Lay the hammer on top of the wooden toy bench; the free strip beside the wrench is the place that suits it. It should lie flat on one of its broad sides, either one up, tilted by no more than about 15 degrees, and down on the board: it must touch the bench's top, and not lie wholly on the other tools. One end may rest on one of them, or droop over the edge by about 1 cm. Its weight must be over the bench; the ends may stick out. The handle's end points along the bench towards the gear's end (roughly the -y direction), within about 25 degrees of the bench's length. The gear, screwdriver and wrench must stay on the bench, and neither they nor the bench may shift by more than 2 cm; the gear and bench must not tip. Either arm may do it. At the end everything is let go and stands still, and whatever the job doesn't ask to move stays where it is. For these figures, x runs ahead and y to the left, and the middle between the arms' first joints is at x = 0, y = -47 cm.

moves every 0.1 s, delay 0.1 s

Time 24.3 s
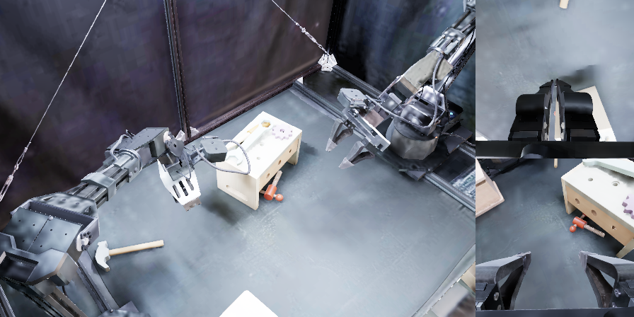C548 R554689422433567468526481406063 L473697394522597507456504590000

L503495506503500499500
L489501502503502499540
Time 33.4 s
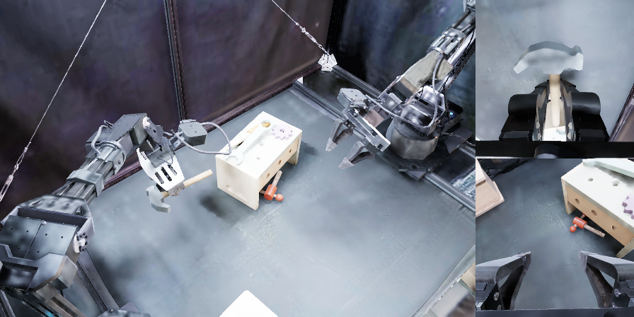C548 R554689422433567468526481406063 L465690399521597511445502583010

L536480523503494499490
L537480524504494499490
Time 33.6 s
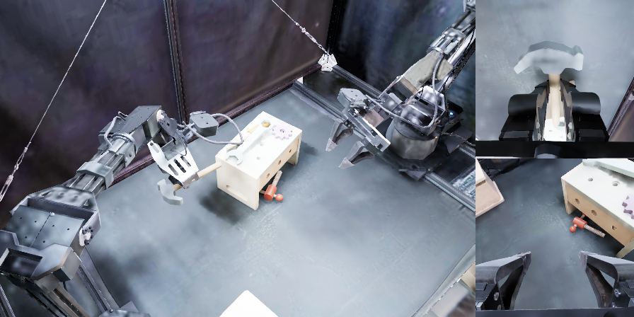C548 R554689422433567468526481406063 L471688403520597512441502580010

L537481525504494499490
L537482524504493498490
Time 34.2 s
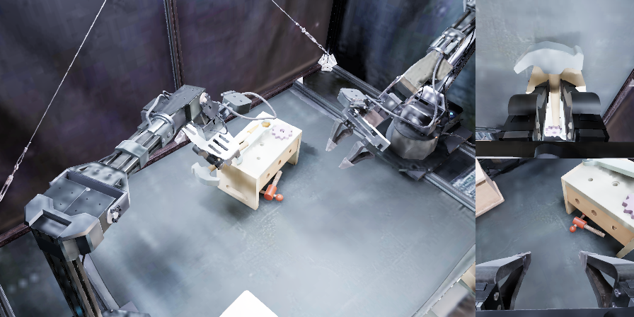C548 R554689422433567468526481406063 L489684413517597515430501571010

L538486523505494498490
L538488523504494498490
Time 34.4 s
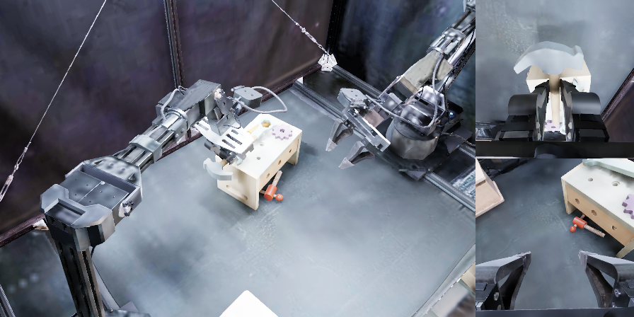C548 R554689422433567468526481406063 L495684416516597517426501567010

L538490523504494498490
L535490522505494498490
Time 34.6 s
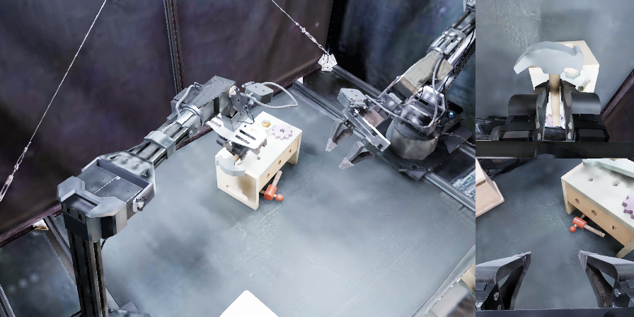C548 R554689422433567468526481406063 L502684419515597518423501564010

L526489516504496498490
L520492513504498498490
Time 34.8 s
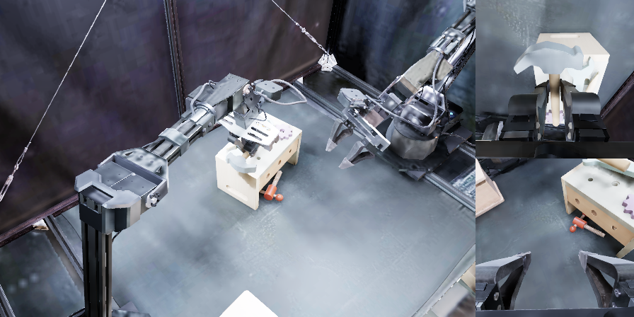C548 R554689422433567468526481406063 L507685422514597518421500561010

L517495512504498497490
L515495512504499497490
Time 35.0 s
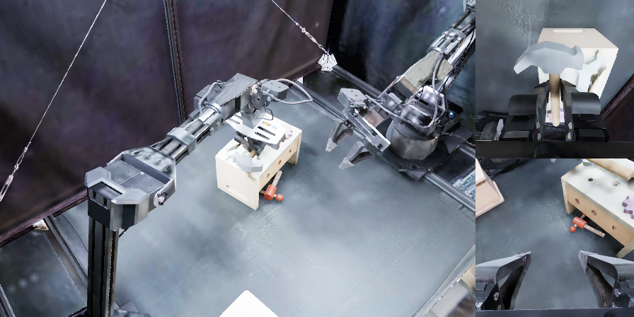C548 R554689422433567468526481406063 L510686424514597519420500560010

L515494510504499497490
L514491509505499497490
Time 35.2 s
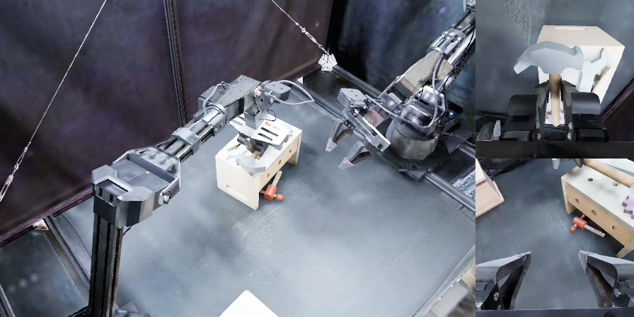C548 R554689422433567468526481406063 L511688425514597518419500559010

L512490509505500497490
L511489508505500497490
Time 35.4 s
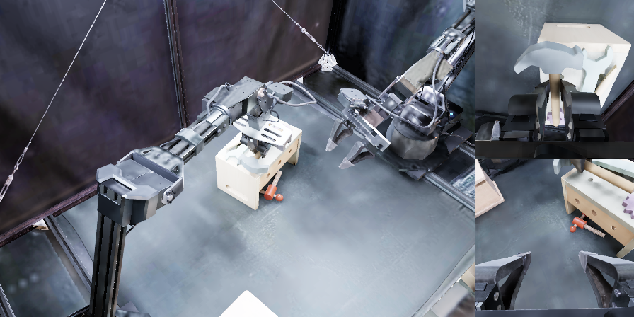C548 R554689422433567468526481406063 L513689425514597519419500558010

L511489509504500497490
L511490509504500497490
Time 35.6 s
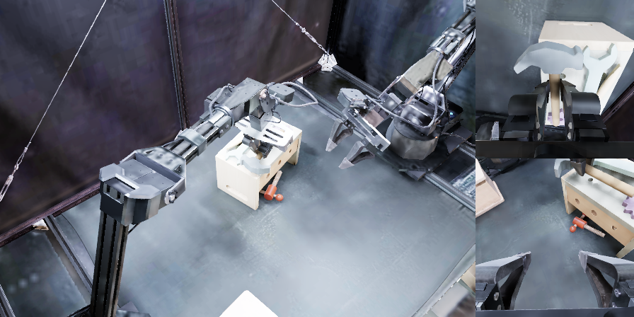C548 R554689422433567468526481406063 L514690426514597519418500558010

L510488507504500497490
L507486505504500497490
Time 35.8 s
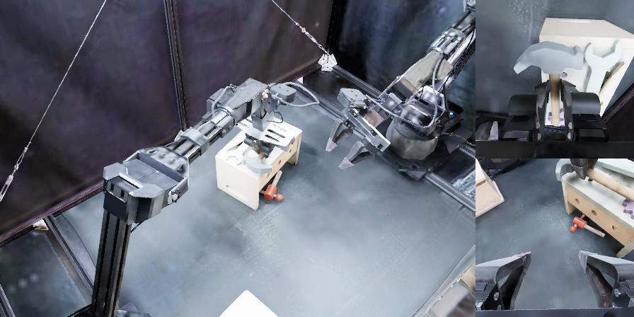C548 R554689422433567468526481406063 L515691427514597519418500558010

L506484505505500497490
L506483506505500497490
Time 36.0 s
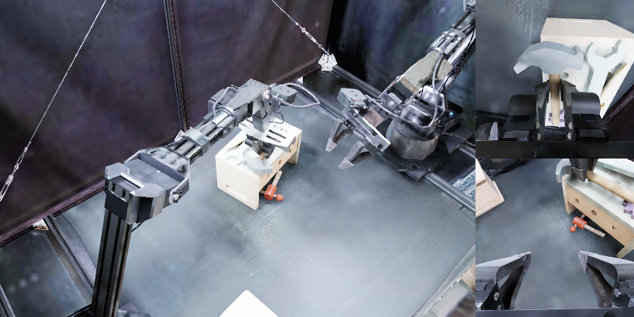C548 R554689422433567468526481406063 L515692427514597519418500557010

L506483505505500497490
L506483504504501497490
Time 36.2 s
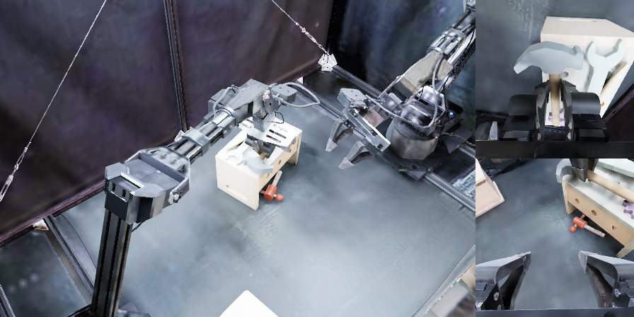C548 R554689422433567468526481406063 L516691427514597520418500557010

L503486504503501498490
L502488503503500498490
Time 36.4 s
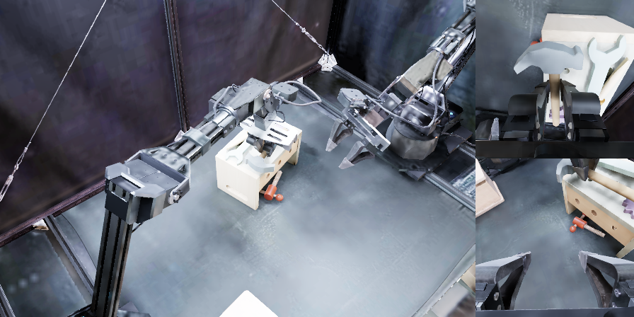C548 R554689422433567468526481406063 L516690428515597521418500557010

L500491501
L500493500
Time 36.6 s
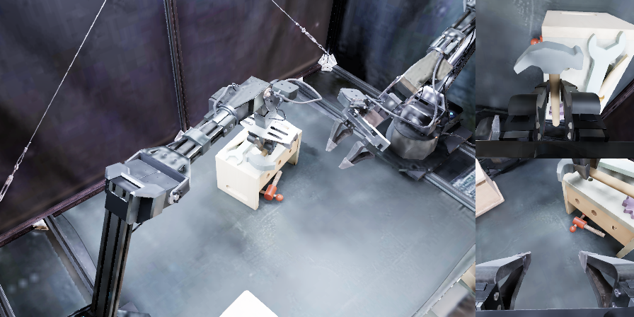C548 R554689422433567468526481406063 L517689428515596522418500557010

L500496499
hold
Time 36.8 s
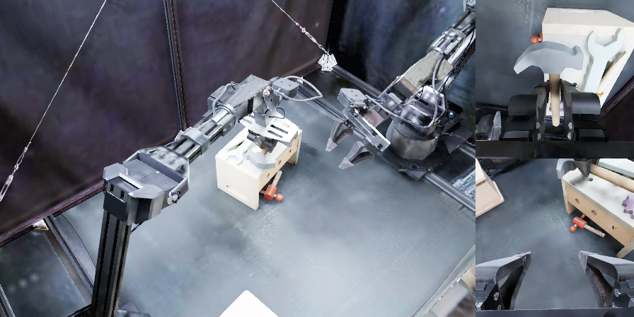C548 R554689422433567468526481406063 L517688428516596523418500557010

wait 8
L500507500
L499512500
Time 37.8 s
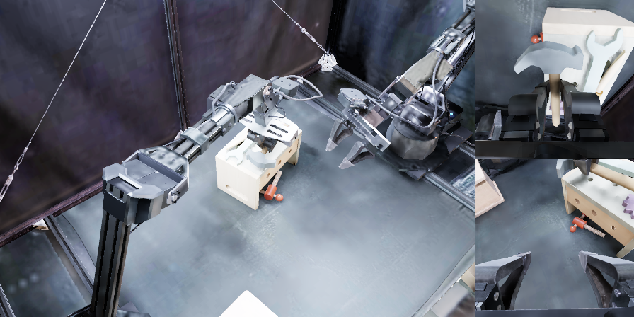C548 R554689422433567468526481406063 L517688428516596523418500557010

L499513500
L499512500
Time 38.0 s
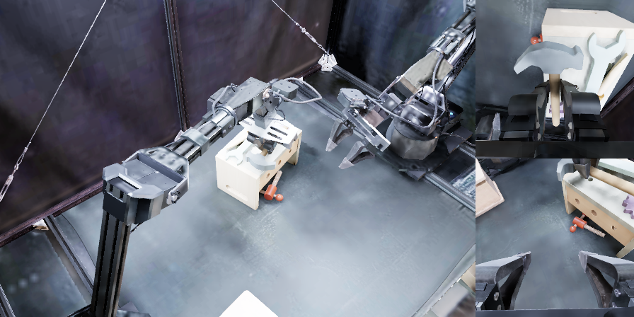C548 R554689422433567468526481406063 L517690428516596523418500557010

L498510501
L500509501
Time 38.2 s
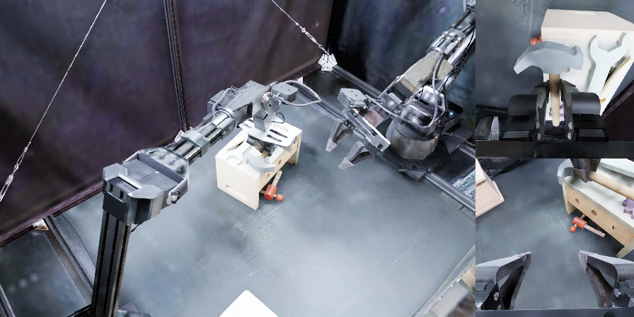C548 R554689422433567468526481406063 L517691428516596523418500557010

L498510501
L499511501
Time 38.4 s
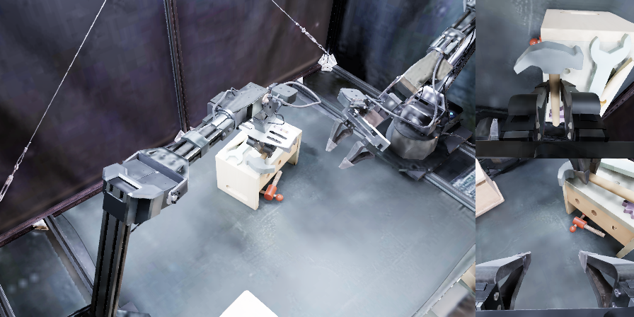C548 R554689422433567468526481406063 L517692428516596523418500557010

L499510501
L499507501
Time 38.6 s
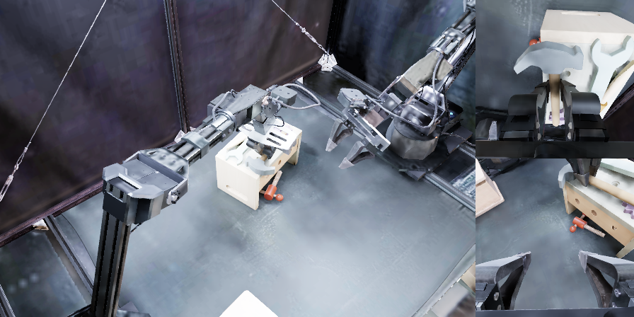C548 R554689422433567468526481406063 L517694428517596523418500557010

L499506500
L499505501
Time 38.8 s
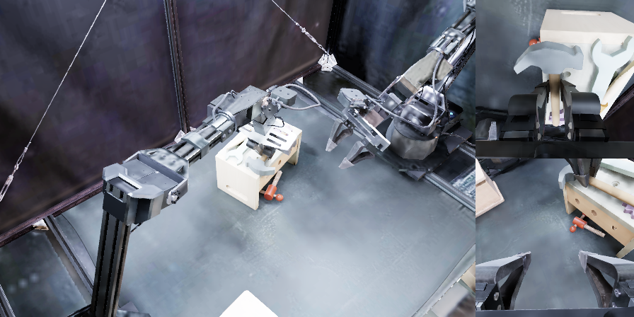C548 R554689422433567468526481406063 L517694428517596524418500557010

L499506500
L499506500
L499504500
L499505500
L499505500
L499505500
L499505500
L499504500
L500503500
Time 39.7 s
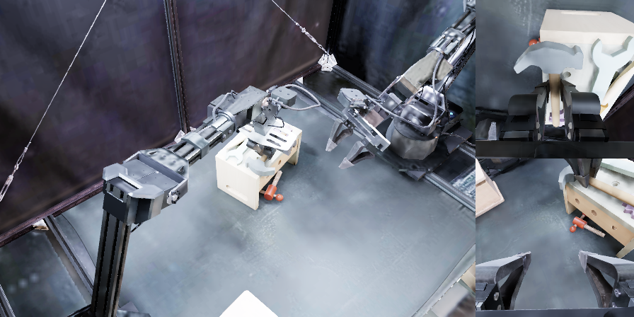C548 R554689422433567468526481406063 L517694428517596524418500557010

L499503500
L499502500
L500502500
L500502500
L499502500
L499502500
L499502500
L499502500
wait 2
L499502500
hold
L499502500
L499502500499500501525
L500502500500500501525
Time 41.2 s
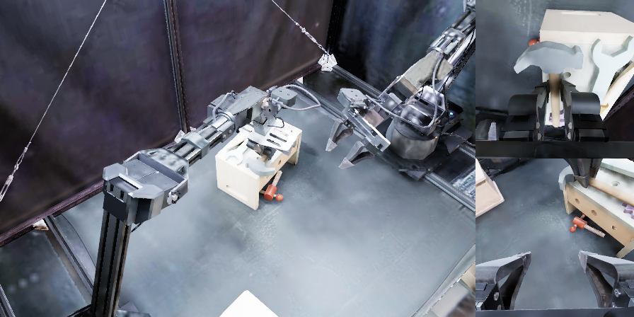C548 R554689422433567467526481406063 L517695428516596523418500558013

L500500500500500500518
L496499503
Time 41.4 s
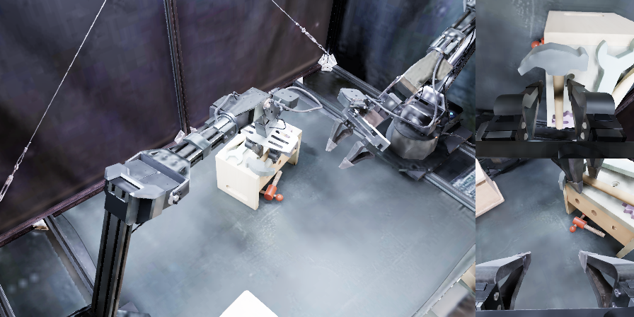C548 R554689422433567467526481406063 L518695427517596522419500558031

L495500503
L496500503
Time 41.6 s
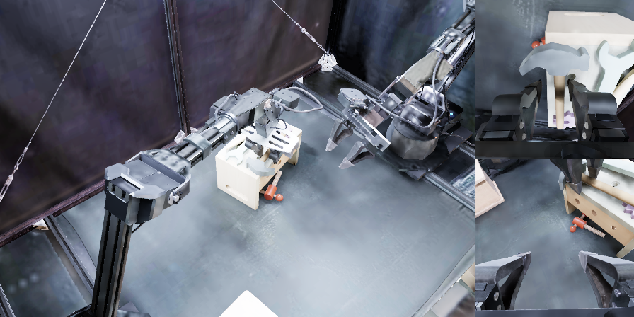C548 R554689422433567467526481406063 L518695427516596523419500558032

L495500503
L495484503
L496467502
L493450494
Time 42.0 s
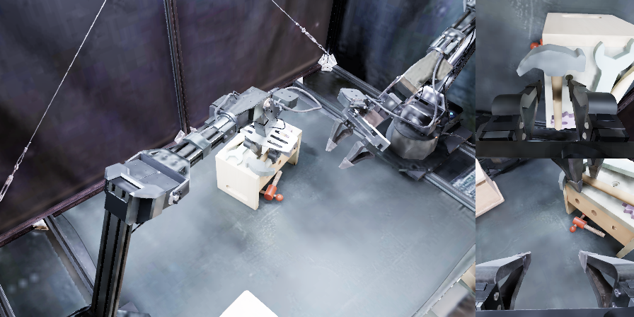C548 R554689422433567467526481406063 L516694428515597522418500558033

L494437484
L488436470503501497500
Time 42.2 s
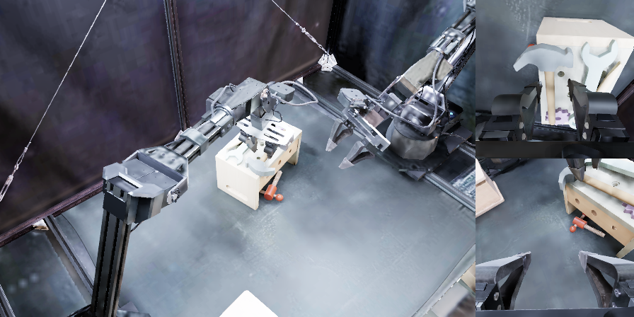C548 R554689422433567467526481406063 L513689427513597520418499557033

L482439460504501496500
L487459469503501497500
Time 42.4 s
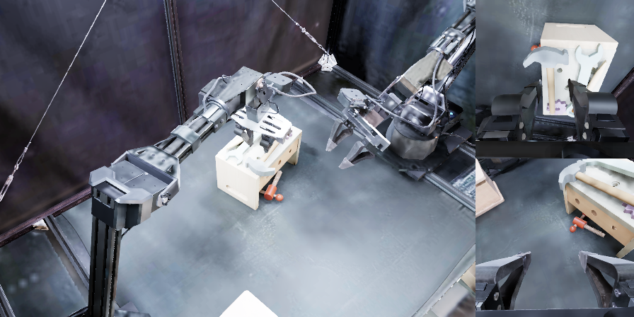C548 R554689422433567467526481406063 L510679422513597520418499557033

L497477482502501498500
L503488491
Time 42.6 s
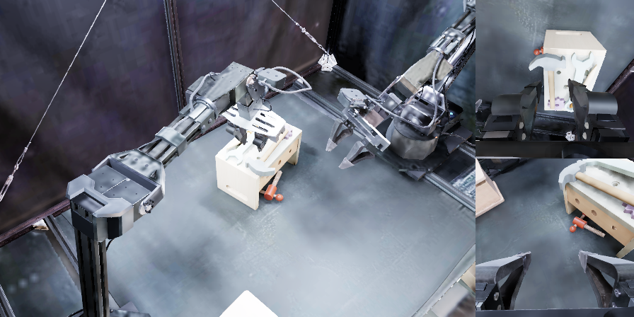C548 R554689422433567467526481406063 L507674418514597521418499557033

L506488493502502498500
L505488494502502498500
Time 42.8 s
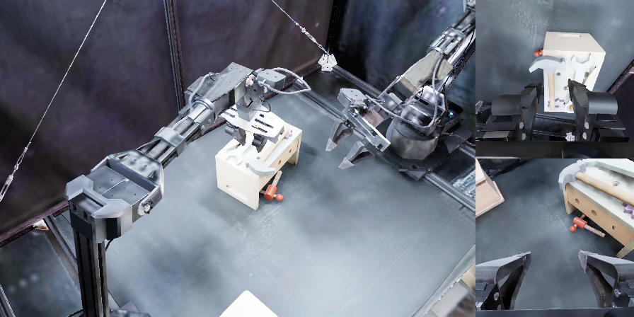C548 R554689422433567467526481406063 L507674417514597521418499557033

L506487495502501498500
L505491496
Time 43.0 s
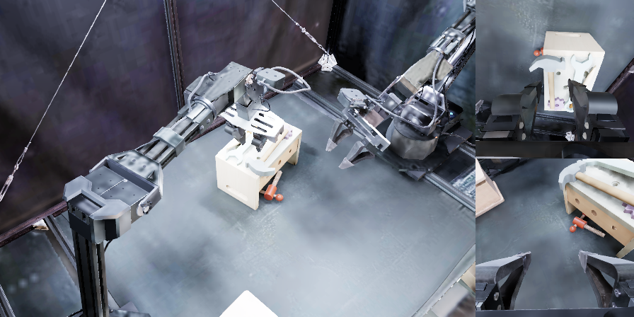C548 R554689422433567467526481406063 L507673417514597522418499557033

L504494497
L503495499
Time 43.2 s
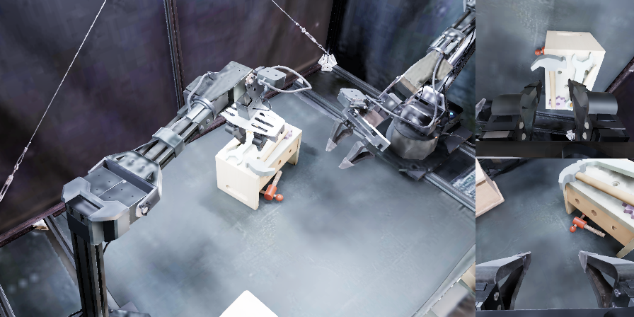C548 R554689422433567468526481406063 L507672416515596522418499557033

L502497499
L502498500
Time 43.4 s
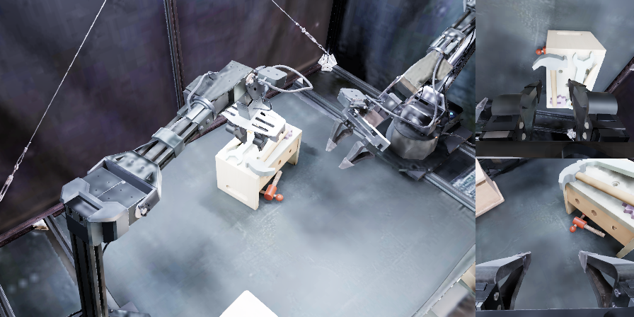C548 R554689422433567468526481406063 L508672416515596522418499557033

hold
hold
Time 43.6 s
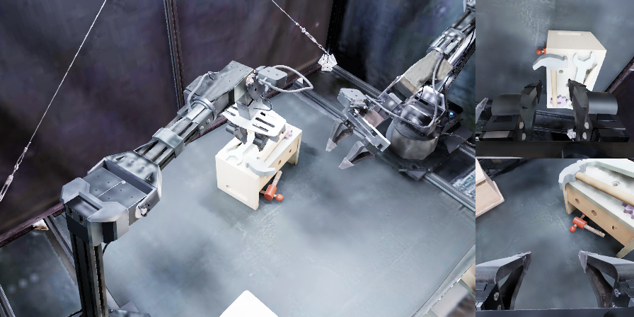C548 R554689422433567468526481406063 L508672416515596522418499557033

hold
hold
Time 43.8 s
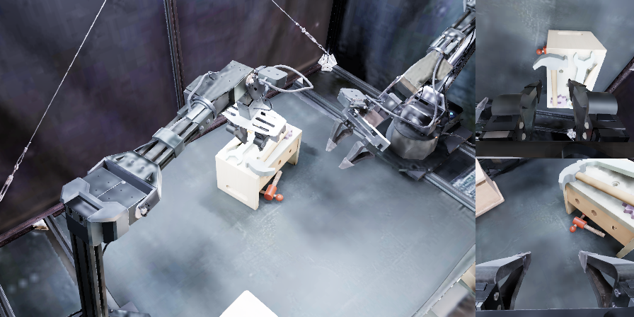C548 R554689422433567468526481406063 L508671416515596522418499557033

hold
hold
